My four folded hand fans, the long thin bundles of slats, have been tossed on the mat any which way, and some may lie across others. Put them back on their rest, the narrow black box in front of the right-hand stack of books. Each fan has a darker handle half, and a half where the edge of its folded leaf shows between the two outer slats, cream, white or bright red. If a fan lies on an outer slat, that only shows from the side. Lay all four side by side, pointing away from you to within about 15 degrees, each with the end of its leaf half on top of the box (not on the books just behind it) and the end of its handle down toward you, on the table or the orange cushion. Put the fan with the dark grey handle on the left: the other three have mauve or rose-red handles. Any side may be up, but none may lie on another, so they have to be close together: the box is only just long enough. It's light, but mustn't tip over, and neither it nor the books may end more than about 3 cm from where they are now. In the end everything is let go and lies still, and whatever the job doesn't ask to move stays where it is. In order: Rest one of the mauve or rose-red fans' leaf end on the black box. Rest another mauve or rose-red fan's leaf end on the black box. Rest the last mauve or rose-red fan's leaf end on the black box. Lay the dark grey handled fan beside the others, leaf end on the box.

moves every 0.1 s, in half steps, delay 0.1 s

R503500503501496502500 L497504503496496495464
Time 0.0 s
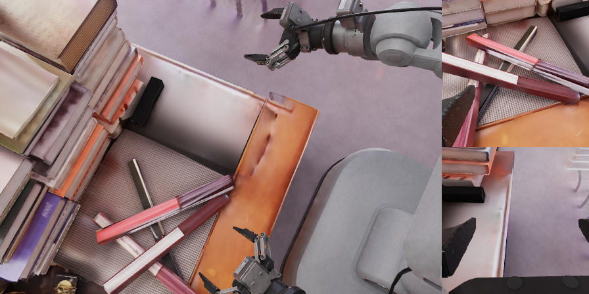C577 R516696357423557529535500594101e662644308 L496699249435560547560502580100e611621159

R506500507501492502500 L491508507492490488464
R517504516501486504500 L481506516489484482472
R520502521502480508500 L477506521488480478491e465564539
R530508533504474507500e534462571 L474504526490478478500e455572548
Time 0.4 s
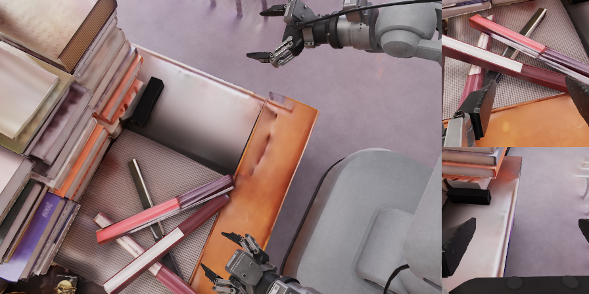C577 R516695358418553522527501596101e665641313 L495703248439571535552502585065e608627163

R532508535505470509500e530460577 L475506530490480478500
R536510540505470509500 L473508530492478477500
R535514536501472510500 L472512524485482477500e288546461
R533512537500476508500 L473516524487480475500e324546509
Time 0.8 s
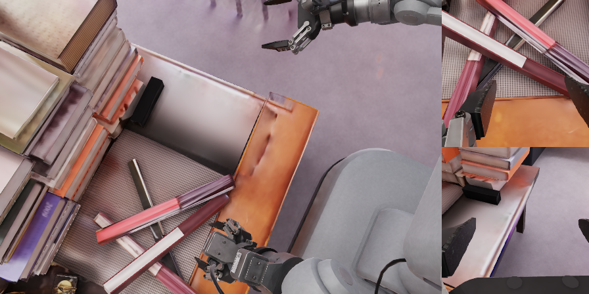C577 R521695363411545503504501600101e669634327 L491706252449583520536500593065e586639164

R527510536502478506500 L468516526489480476500e370548546
R516504529502484506500 L464514527493478481500
R510504522501492504500 L465518524495474481500
R507504509 L468522526499470480500e447536579
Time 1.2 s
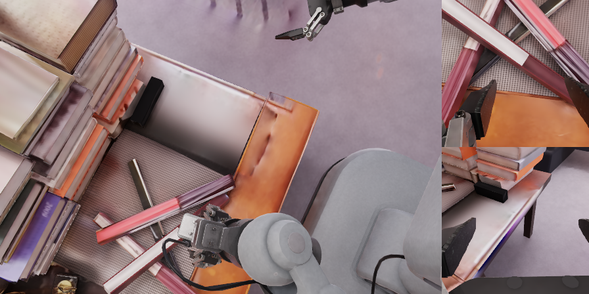C577 R526696367409540490489500599101e669632335 L487710256463593506521502598065e562649173

R502502506 L460522521499468482500e441526570
L463524523500468485500
L463526525501466489500
L465528522500462492500e273418459
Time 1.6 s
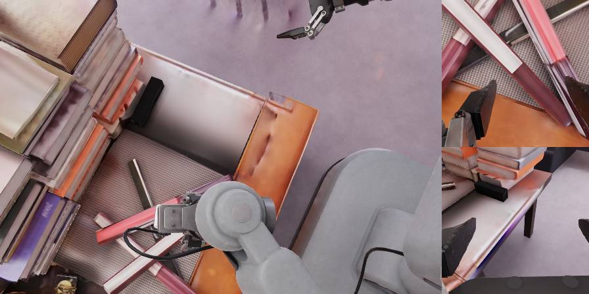C577 R526696368409540490488500599101e668631336 L480715261473596500498500600065e551653186

L467528522498462492500e259410448
L457520481487476499500e326424465
L462520483488482503500e432470509
L480518512498480501500
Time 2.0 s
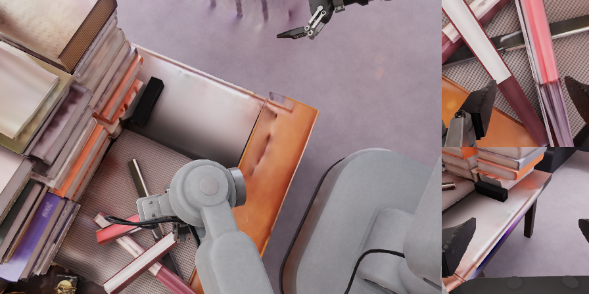C577 R526696368409540489488500599101e668631336 L474719264478597495477500597065e525644184

L483518515500482500500
L486512510500486500500
L490510507498490501500
L490508507499492502500e476490511
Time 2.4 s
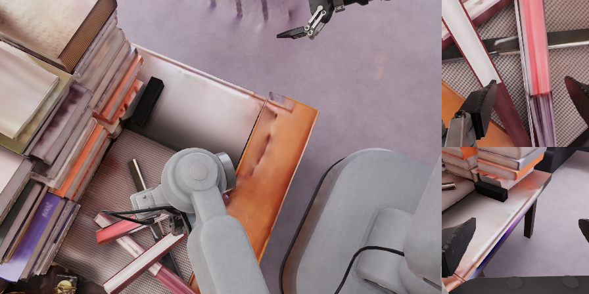C577 R526696368409540489488500599101e668631336 L471722267478597492465500594065e522645189

L490510509498494501500
L487510506500494500500
L490508507500492500500
L493506506e481490505
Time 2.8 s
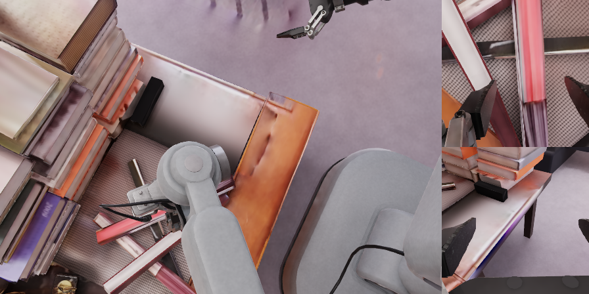C577 R526696368409540490488500599101e668631336 L469724268478597490461500592065e519644191

L495502505e482488501
L493500498
hold
hold
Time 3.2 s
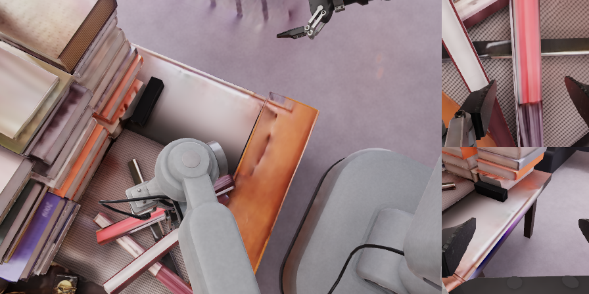C577 R526696368409540490488500599101e668631336 L469724269478597490459500591065e517643192

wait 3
L502512499
L502524499501502502500
L503530497
L506530498e492494500
L504524501e486492502
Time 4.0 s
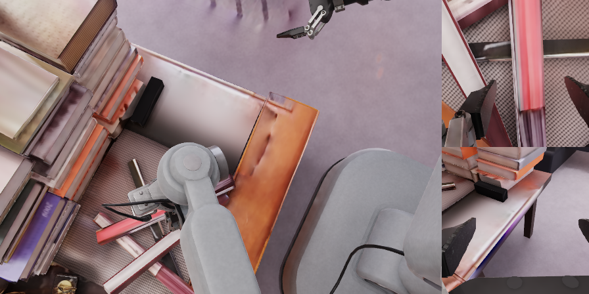C577 R526696368409540490488500599101e668631336 L468729269477597490460500592065e517643192

L499516498
L499510498
L500510500
L501512502
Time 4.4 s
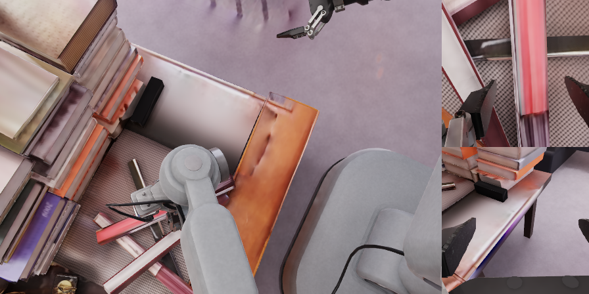C577 R526696368409540490488500599101e668631336 L468732268477597490460500592065e515642192

L502516501e487492504
L504514501e484488502
L499506498
hold
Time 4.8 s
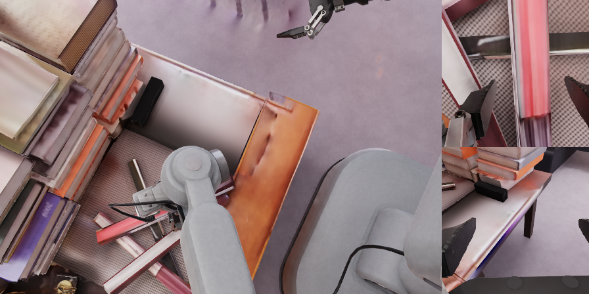C577 R526696368409540490488500599101e668631336 L469734268477597490460500592065e514641192

hold
hold
L501500502500500500460
L501500502500500500460
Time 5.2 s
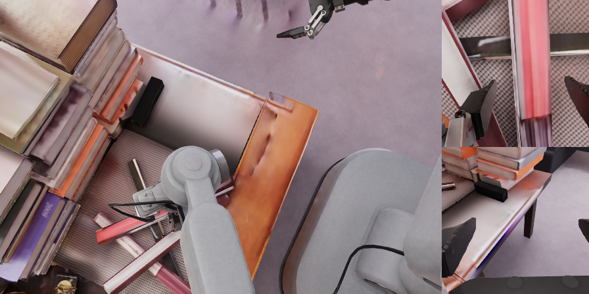C577 R526696368409540490488500599101e668631336 L469734268477597490460500592059e514641192

L501500502500500500460
L500500500500500500465
L500500500500500500466
L500500500500500500466
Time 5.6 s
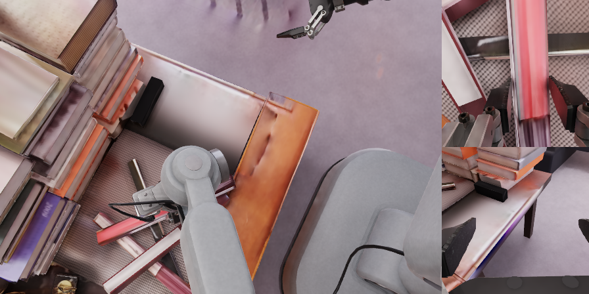C577 R526696368409540490488500599101e668631336 L469734268477597490460500592035e514641192

hold
L501476502
L501454504
L507446527502514499490
L517452545501526502490
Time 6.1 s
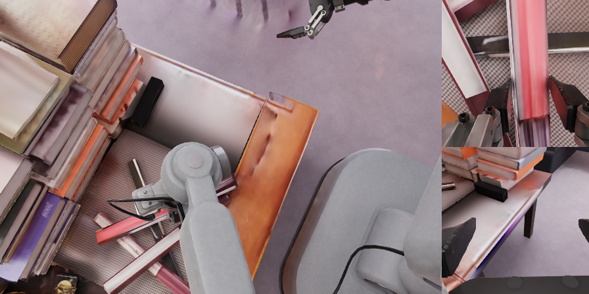C577 R526696368409540490488500599101e668631336 L470729269477597490462501592035e512640192

L528470555501532502490e473484514
L534484561501536502490e474484520
L531492560501538502490
L532496562501536502490
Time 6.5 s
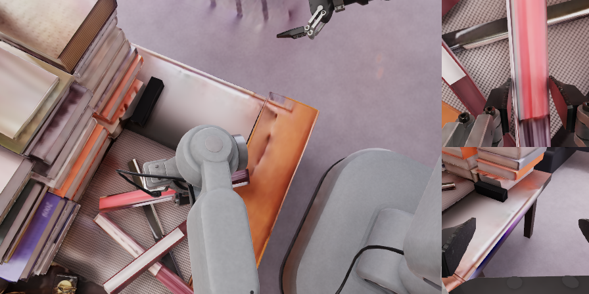C577 R526696368409540490488500599101e668631336 L475724280475597495484500599035e508637195

L531498560501536502490
L531498560501536502490
L531500558501534502490
L531500560501534502490e480488533
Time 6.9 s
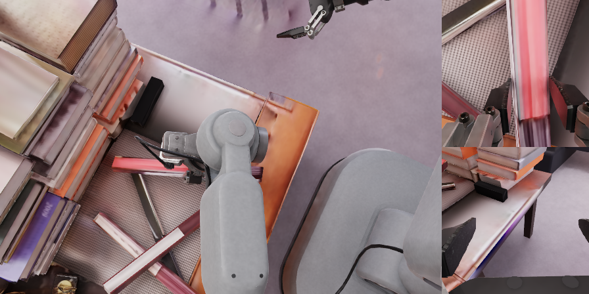C577 R526696368409540490488500599101e668631336 L482724292474596502510500600035e507637200

L529502558501536502490e478486533
L523502554501534502490
L513502532501520502490
L508506529501514502490
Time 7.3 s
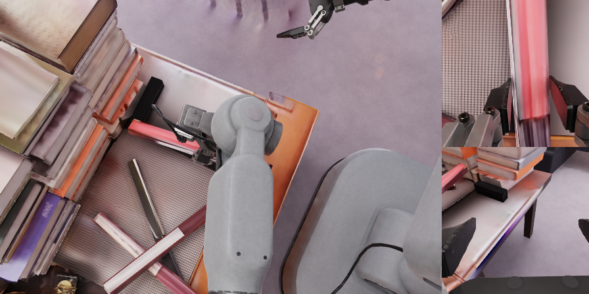C577 R526696368409540490488500599101e668631336 L488724303474596509532500595035e504636207

L507510531499514502490
L509508533500514500490
L507506525500512500490
L499502511499506502490
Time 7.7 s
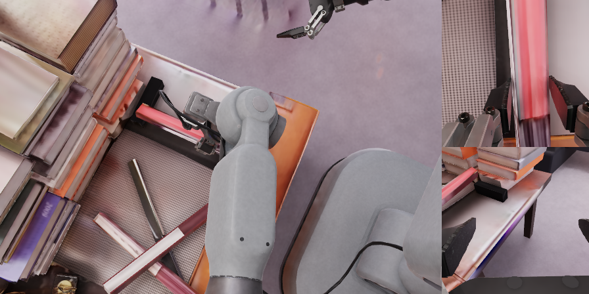C577 R526696368409540490488500599101e668631336 L490726309475596512541500591035e504636211

L499504511e491492513
L497508511e489490513
L495508512
L497508511
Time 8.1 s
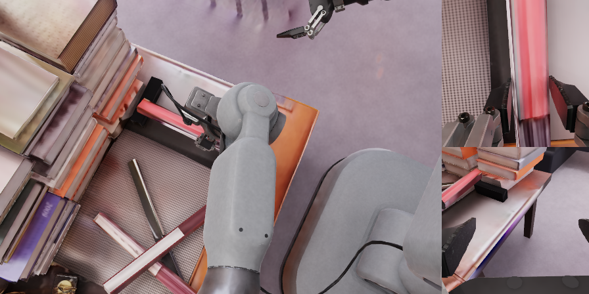C577 R526696368409540490488500599101e668631336 L489727312474596512543501590035e503635214

L497510511
L497510511
L497504505
hold
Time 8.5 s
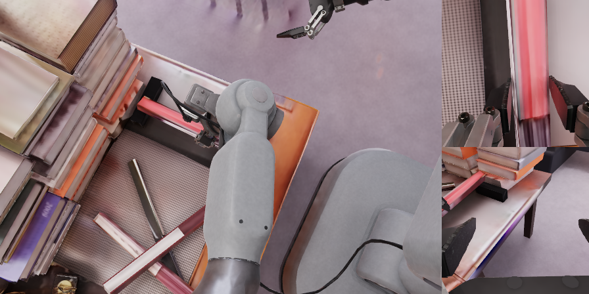C577 R526696368409540490488500599101e668631336 L489729314474596512543501590035e503635216

hold
hold
L497506503
L495514504500502500490
L497516503
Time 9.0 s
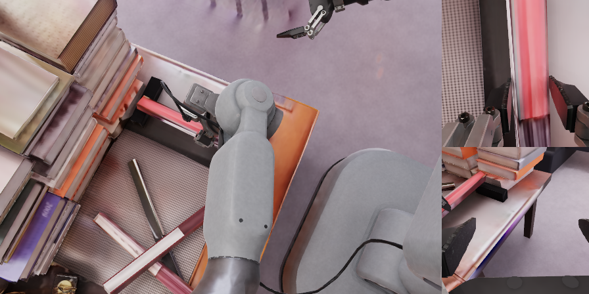C577 R526696368409540490488500599101e668631336 L489730314474596512543500590035e503635216

L498510499
L500510500
L500514500
L502512499
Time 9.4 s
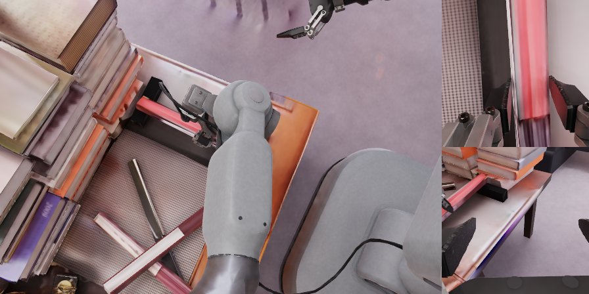C577 R526696368409540490488500599101e668631336 L488732314474596512544500590035e503635217

L504510499
L504510499
L504508499
L502504499
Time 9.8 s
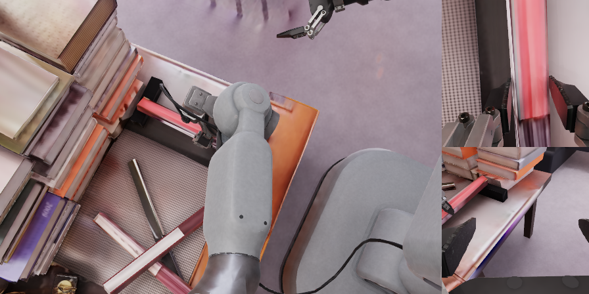C577 R526696368409540490488500599101e668631336 L488734314474596512544501590035e504636217

hold
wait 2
L502502499502500499514
L502500499502500499508
L499500498500500500506
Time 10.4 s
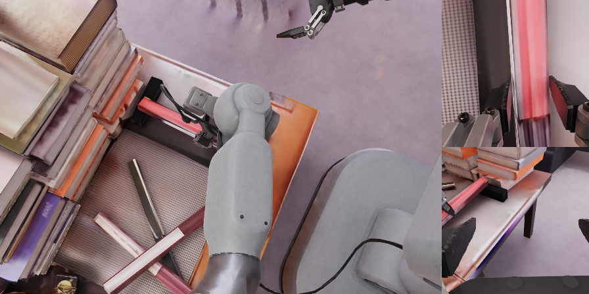C577 R526696368409540490488500599101e668631336 L488734315474596513544500590039e504636217

hold
hold
hold
L499476498
L499452498
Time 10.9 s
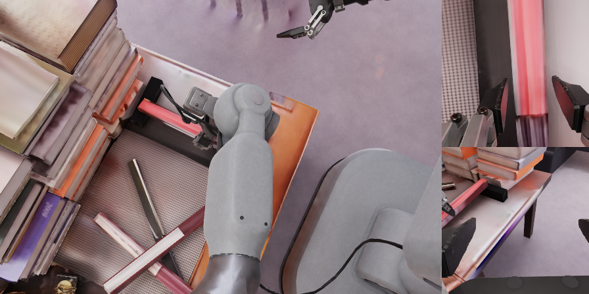C577 R526696368409540490488500599101e668631336 L488734314474596512544500590042e504636217

L493432491499488498500
L490426478497478497500
L485442463499470496500
L482462451499466496500
